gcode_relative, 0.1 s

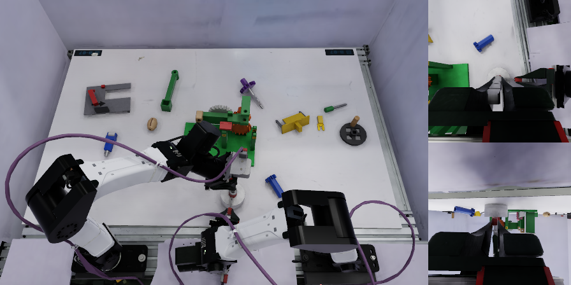R 113 -17 49, 59 -10 -80, 18 98 1, 11. L 179 -33 105, -13 -78 -61, -99 16 0, 13. Camera -155 3 955, 48 2 -88, 0 -100 -2

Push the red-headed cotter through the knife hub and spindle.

T1 G91 G1 X0.5 Y-0.1 Z0.3 A0.0 B0.0 C0.0 S0.0
T2 G91 G1 X0.0 Y0.0 Z0.0 A0.0 B0.0 C0.0 S0.0
